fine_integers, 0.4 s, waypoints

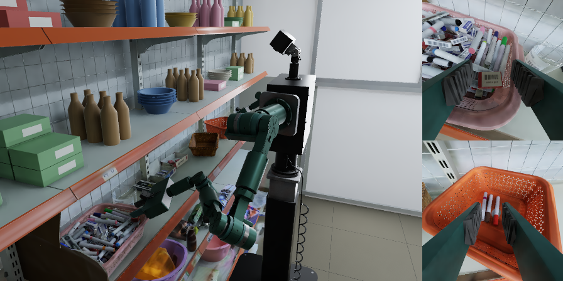R 459 -750 133, 81 -9 -58, -12 -99 -1, 28. L 431 534 114, 83 15 -54, 29 -94 17, 49. Camera -225 1396 779, 35 -87 -34, -93 -37 0
45892,-74964,13335,27434,-1695,14210,2784,43086,53368,11435,26963,5300,14945,4880

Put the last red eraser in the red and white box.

45892,-74960,13322,27440,-1708,14211,2799,43945,53771,9046,27531,5485,13726,4916
